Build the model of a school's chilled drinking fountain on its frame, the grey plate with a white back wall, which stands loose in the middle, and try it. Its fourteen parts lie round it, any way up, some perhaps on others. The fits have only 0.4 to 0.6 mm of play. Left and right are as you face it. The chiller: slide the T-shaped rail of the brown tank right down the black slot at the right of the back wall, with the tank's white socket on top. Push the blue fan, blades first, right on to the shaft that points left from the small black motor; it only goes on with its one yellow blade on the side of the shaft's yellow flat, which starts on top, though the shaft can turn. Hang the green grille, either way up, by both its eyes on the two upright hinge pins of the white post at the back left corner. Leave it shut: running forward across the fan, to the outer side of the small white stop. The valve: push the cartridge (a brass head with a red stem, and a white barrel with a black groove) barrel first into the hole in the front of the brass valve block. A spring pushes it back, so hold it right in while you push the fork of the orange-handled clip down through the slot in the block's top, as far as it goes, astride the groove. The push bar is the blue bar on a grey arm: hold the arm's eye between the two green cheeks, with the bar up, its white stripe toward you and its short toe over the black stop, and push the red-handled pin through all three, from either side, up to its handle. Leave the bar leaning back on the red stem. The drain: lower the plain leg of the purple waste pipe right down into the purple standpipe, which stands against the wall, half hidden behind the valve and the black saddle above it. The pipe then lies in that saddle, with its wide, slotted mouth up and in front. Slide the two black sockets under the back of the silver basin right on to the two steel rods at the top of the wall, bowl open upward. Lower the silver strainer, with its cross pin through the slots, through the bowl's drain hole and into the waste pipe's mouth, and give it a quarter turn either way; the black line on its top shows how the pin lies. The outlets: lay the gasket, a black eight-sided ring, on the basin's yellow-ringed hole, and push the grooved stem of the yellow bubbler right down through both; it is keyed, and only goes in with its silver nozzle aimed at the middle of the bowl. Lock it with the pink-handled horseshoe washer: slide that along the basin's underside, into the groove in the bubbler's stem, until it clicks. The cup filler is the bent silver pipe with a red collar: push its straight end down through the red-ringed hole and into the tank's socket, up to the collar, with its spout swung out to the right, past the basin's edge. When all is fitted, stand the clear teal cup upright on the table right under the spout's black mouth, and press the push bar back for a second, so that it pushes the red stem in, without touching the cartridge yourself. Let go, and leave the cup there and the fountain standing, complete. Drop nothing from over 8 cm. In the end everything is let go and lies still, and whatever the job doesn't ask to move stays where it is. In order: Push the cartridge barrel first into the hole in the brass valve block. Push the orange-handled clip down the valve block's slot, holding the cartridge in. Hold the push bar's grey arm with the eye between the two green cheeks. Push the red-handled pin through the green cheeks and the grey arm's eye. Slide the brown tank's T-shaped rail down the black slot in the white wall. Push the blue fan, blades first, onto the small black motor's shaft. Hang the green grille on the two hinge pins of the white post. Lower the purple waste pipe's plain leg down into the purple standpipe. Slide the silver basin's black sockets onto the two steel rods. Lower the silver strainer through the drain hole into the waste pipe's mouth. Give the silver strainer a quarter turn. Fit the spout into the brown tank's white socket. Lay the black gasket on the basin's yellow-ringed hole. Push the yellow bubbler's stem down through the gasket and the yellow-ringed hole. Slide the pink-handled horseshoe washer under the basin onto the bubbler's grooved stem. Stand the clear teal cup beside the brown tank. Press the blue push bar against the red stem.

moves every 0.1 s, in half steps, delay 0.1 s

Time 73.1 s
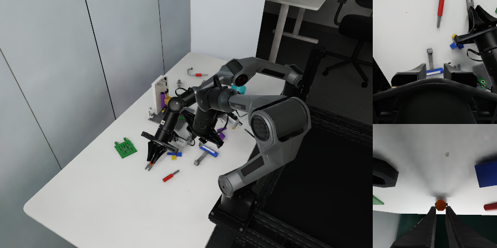C543 R462705420458567439583501444013 L505669412489597523429476566028

R505512501501498497488
R505512501
R504510500
R503510501
R503510501
R504508502
R504508502
